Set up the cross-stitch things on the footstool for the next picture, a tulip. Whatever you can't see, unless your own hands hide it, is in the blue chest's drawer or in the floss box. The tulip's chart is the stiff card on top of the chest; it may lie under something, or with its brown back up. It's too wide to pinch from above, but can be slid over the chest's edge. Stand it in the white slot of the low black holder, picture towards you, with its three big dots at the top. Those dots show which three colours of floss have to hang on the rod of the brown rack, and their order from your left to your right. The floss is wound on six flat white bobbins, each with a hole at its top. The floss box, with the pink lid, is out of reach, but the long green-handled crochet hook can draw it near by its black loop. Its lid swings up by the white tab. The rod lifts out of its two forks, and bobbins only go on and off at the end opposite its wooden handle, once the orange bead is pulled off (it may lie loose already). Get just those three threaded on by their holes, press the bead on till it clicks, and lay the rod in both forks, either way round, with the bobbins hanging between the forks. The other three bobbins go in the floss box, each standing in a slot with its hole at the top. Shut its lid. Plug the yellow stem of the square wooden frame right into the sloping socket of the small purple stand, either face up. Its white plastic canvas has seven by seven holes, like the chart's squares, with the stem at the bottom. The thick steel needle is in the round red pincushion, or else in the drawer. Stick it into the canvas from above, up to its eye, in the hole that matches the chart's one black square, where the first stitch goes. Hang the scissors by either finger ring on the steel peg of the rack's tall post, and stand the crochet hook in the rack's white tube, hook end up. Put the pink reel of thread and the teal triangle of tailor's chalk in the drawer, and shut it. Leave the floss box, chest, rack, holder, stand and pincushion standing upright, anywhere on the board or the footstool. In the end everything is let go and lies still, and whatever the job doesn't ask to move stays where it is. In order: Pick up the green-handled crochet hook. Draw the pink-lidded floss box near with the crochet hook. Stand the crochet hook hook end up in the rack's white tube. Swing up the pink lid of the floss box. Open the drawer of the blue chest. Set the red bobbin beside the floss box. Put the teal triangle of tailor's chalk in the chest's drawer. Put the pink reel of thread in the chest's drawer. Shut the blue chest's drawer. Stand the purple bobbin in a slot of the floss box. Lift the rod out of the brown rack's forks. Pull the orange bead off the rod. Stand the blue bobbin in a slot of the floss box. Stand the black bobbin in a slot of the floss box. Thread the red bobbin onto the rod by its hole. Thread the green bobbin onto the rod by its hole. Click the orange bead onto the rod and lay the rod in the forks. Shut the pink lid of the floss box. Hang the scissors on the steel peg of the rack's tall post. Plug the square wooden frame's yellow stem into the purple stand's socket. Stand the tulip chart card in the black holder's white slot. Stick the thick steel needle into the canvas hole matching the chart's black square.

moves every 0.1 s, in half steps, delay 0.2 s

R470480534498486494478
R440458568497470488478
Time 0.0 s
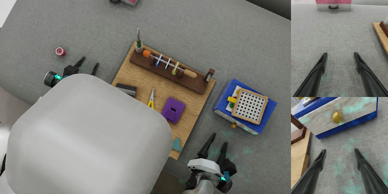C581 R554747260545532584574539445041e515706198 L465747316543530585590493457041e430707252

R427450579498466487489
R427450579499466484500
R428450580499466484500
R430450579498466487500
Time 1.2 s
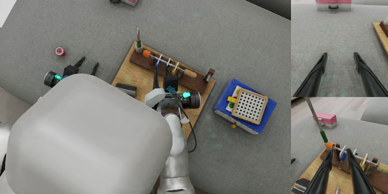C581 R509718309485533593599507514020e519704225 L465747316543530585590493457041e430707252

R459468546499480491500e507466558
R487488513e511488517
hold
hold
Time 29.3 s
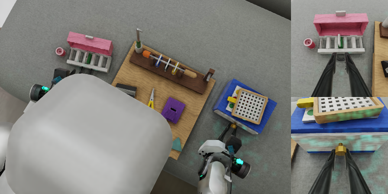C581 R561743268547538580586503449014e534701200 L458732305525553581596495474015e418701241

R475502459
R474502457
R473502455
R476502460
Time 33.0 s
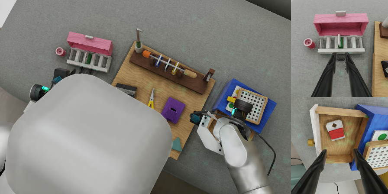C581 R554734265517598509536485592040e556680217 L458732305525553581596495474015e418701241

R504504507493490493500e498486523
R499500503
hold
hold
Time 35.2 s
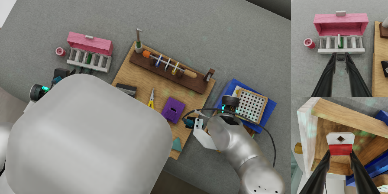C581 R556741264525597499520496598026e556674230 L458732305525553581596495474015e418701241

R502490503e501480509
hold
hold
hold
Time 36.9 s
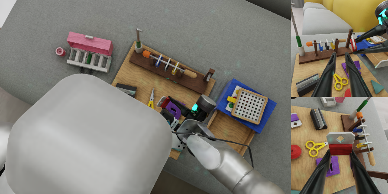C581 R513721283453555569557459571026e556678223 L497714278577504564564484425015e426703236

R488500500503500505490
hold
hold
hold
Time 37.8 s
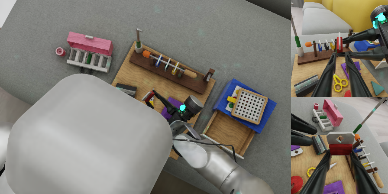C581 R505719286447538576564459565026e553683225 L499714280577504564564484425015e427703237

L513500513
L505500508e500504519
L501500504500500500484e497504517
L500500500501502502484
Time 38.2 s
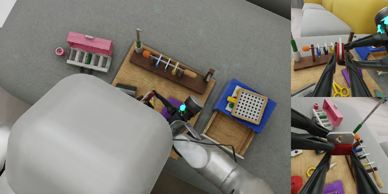C581 R505719286448538576564459565026e553683224 L502714283576503564564483425015e431705240

hold
hold
hold
hold
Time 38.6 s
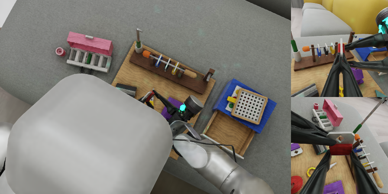C581 R505719286448538576564459565026e553683224 L502714283577504564564484425002e430705242

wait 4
R500500500500500500516
R500500500500500500516
R500500500500500500513
hold
hold
hold
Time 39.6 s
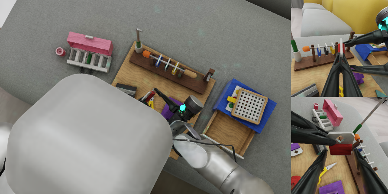C581 R505719286448538576564459565040e553683224 L502714283577504564564484425002e430705242

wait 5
R516492477 L470520531493484507499
R531482456497502499500 L440540561487466516499
R533510448473520499500 L429546570484460520499
R529538450453536497500 L428546569483462518499
R522548450448538498500 L428546569483462518499
R520550451447538496500 L429546570484462520499
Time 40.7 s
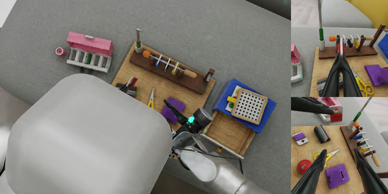C581 R512721276459553574573470561040e556680217 L488723297556521580583486446002e429705242

R520548451446538497500 L437546565485466517499
R519548452447540499500 L443550559487468516498
R520546454448540498500 L466548536492480510498
R517546453448538498500 L489542517497492502498
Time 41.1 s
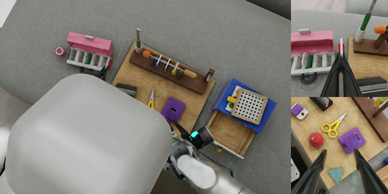C581 R517730267479578559587487548040e556681215 L476733309533535588594492468002e430706245

R520546454447538496500e482528495 L497522507
R517546453447538496500e480532494 L499504503
R506528472471522500500
R498506494494504502500
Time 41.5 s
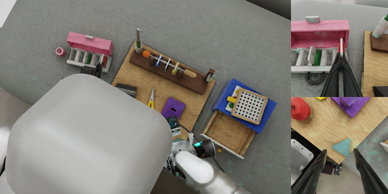C581 R522741256495596527598499522040e554685215 L473739313526539589596495474002e433707248

hold
hold
L499506503
L498510501
L500516500
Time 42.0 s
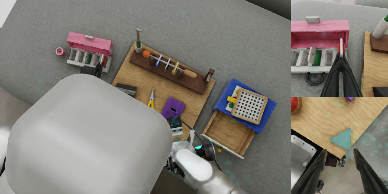C581 R522743254497598520599500516040e553687215 L473740313526538589596494474002e433707248

L501520502
L501518502
L501518502
L501510502502500499514
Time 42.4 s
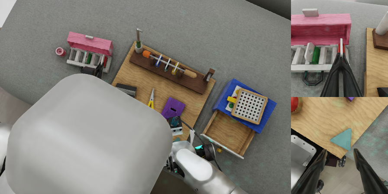C581 R522743254497598520599500516040e553687215 L473743313526538589596494474002e435707249

L500502500502500499513
L500500500500500500508
hold
hold
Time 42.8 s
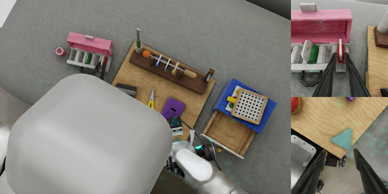C581 R522743254496598520599500516040e553687215 L473745313526537589596494474014e436707249

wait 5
R499516503 L495494482
R497532507 L489486464
R496532505 L491492472
R498526504 L499500491
R499516503
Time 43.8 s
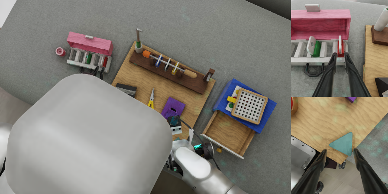C581 R522747255496598520599500516040e551689215 L472743309526537589596494475014e434707246

R500508500e490514488
R499504498500498500460e492512488
R498504497500500500460
R500502500500500500465
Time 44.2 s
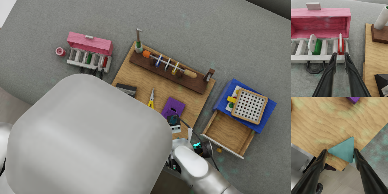C581 R522749256496598520599500517035e549691215 L472743309526538589596494474014e433707246

R500502500500500500465
R500502500499500498465
R500476500
R501452497
R506466501
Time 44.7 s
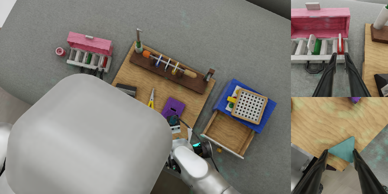C581 R521749255496598520599501517035e550691214 L472743309526538589596494474014e433707246

R504492502
hold
hold
R541468497503500501490 L474492512478514514524
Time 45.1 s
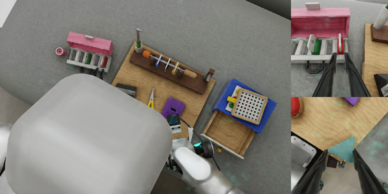C581 R521743255496598520599500517035e553687213 L472743309526538589596494474014e431706246

R582434494507500503490 L450482523459526529524
R605448522508502502490 L438480529456532536512
R609474546507502500490 L440486529455532534500
R607492564507502500490 L443492533457530533500
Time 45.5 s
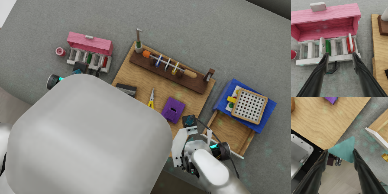C581 R532736256494597522598502518035e556682210 L466741311530559575593500462037e424704251

R602504572506502501490 L441496534457530533500
R556504545 L440504532455530534500
R513500513 L441510534457530533500
L441518534457530533500
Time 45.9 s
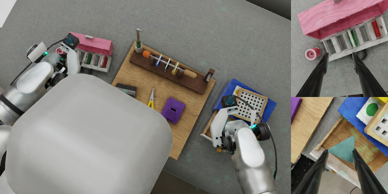C581 R554735268493596526599502517035e558678214 L452742318524590536578504438037e416698268

L441522534455528534500
L468510521476516518500
L495498510
hold
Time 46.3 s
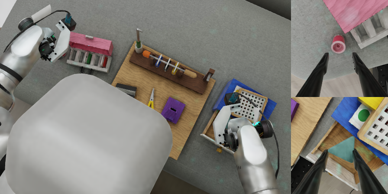C581 R553735268493596527599502517035e558679215 L442746323509599507565500424037e418693280

hold
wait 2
R499518498501500497490
R498536497499502496490
R496544493
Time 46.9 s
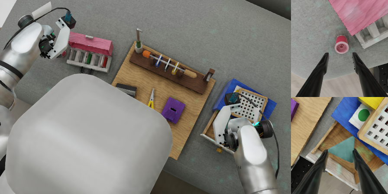C581 R553735268493596527599502517035e557679215 L441746323508599506564499424037e419693281

R497542495498500497490
R498534497
R499528498
R499516498499500498514
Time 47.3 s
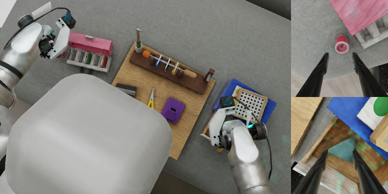C581 R553744268496596526599500516035e555683216 L441746323508599506564500423037e419693281

R499504498499500498506
R499502498500500500505
hold
hold
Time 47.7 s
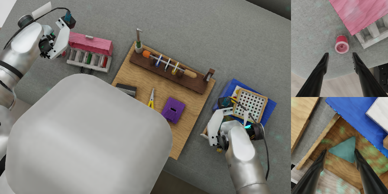C581 R553746268496597526599499516040e554684217 L441746323508599506564499423037e419693281

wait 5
R501478497 L502514499500496500500
R500456493 L503530501498492501500
R503438493 L504530499
R503430493 L506524501
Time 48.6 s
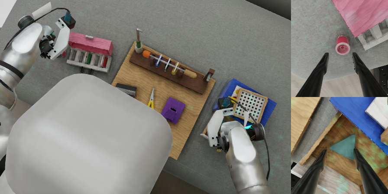C581 R553742267496597526599499517040e556682215 L441749324508600506567500426037e420693281

R503458498 L504516499
R503490501 L504508499
L502504499500502500463
L502502499500502500463
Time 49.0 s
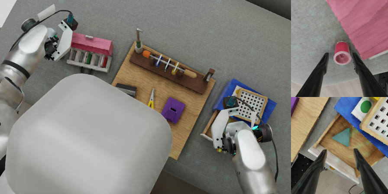C581 R553733266497596526599499517040e558677212 L442752324508600506567499426037e423694282

L502502499500500500478
L502502499500500500481
L502502499500500500481
L502502499500500500481
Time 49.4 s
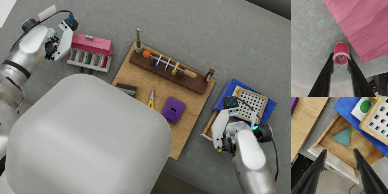C581 R553733266497596526599499516040e558677212 L442752324508600506567500425020e423694282

L499476498
L501452497
L497466502
L497492502
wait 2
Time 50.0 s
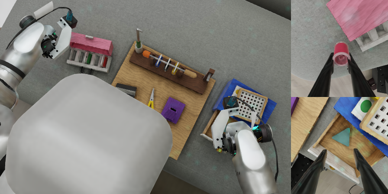C581 R553733266496596526599499516040e558677212 L442746323508600506566499425020e419693280

R462478508509512525500 L527468482507510474490
R424456516520522552500 L556438466513520451490
R416450517524524558500 L558440457515524447490
R416450514524524558500 L560450456514524445490
R416450514524524558500 L560460456514524445490
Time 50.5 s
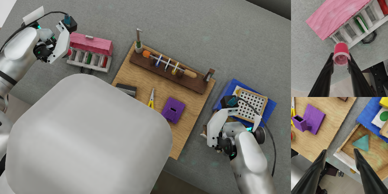C581 R540726269472587540596529505040e558678209 L452736318538592511554488417020e413693275

R417452516523526557500 L561464455514524445490
R414452515523526557500 L563466454514524445490
R414450515524524558500 L561468455514524445490
R414450515525524560500 L561468455513522444490e506510487
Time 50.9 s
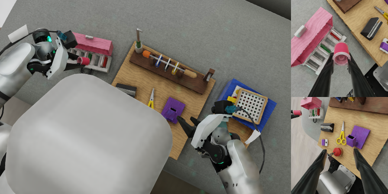C581 R524716272451564559578562498040e556681206 L464729310570570510533480408020e410694269

R414448515525524560500 L562468457513522444490e511510495
R451470506513512534500 L561472455515526447490
R487494499501502509500e485516495 L564470456514524445490
Re492508496 L563468454513524444490
